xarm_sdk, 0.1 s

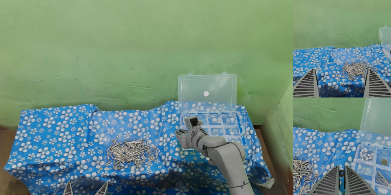R 623 -94 136, 67 25 -70, 32 -95 -3, 12. L 329 259 260, 92 0 -40, -1 -100 -2, 119. Camera -11 41 1098, 66 1 -75, 0 -100 -2
right.set_servo_cartesian([623.4, -94.0, 135.5, -177.2, -45.5, 16.8])
right.set_gripper_position(86)
left.set_servo_cartesian([329.4, 259.2, 260.2, -177.5, -66.3, -2.9])
left.set_gripper_position(843)

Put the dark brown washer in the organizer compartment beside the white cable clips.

right.set_servo_cartesian([645.4, -120.9, 140.7, -177.8, -45.7, 16.3])
right.set_gripper_position(43)
